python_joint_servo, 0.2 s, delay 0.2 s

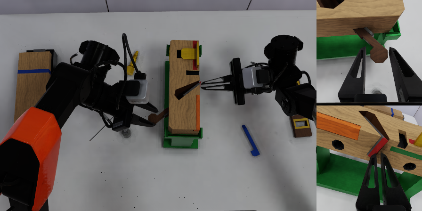R joints 15 120 -66 -29 76 -46, 370 -57 132, -7 99 -10, 96 9 27, 6. L joints -23 114 -94 54 -53 68, 296 67 132, -19 -78 -59, -98 16 11, 30. Camera 75 57 913, 30 0 -95, -2 -100 0
right.servo_j([0.260, 2.102, -1.149, -0.505, 1.334, -0.796])
right.gripper.move(0.006)
left.servo_j([-0.399, 1.981, -1.647, 0.940, -0.920, 1.193])
left.gripper.move(0.030)

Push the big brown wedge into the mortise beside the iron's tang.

right.gripper.move(0.005)
left.servo_j([-0.379, 1.983, -1.672, 0.996, -0.921, 1.215])
